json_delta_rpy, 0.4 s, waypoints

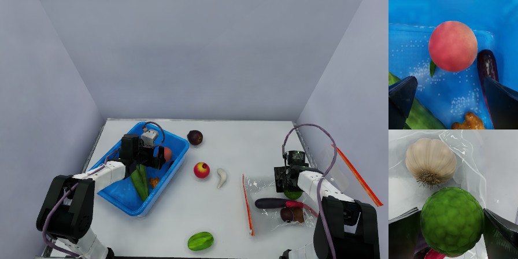R 304 -407 54, 38 -31 -87, -8 -95 30, 73. L 436 192 86, 71 -40 -59, -43 -90 8, 90. Camera -81 -7 864, 66 2 -75, 2 -100 -1

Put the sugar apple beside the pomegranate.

{"right": {"position": {"x": 1.6, "y": 161.9, "z": 66.9}, "rotation": {"roll": 0.2, "pitch": -1.3, "yaw": 21.5}, "grip": 0.35}, "left": {"position": {"x": -0.1, "y": -0.1, "z": 0.1}, "grip": 1.00}}
